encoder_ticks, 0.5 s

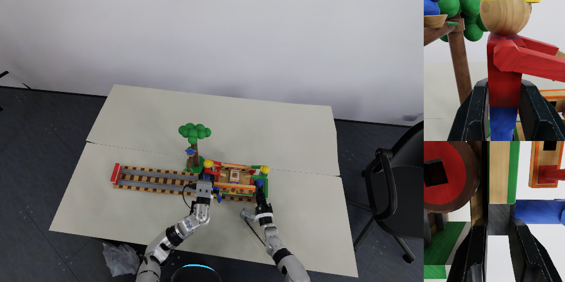R joints -47 -60 65 11 -10 15 -35, 401 -192 73, 98 20 -2, 2 1 100, 16. L joints -57 15 -34 -1 -37 27 54, 423 14 192, 100 -3 3, -3 -100 -2, 22. Camera 49 -21 1073, 49 3 -87, 9 -100 1
1516,1361,2791,2169,1929,2214,1649,16,1395,2219,1661,2035,1630,2351,2665,22

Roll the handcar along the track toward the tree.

1516,1361,2790,2169,1929,2214,1649,14,1374,2205,1663,2090,1638,2323,2643,16
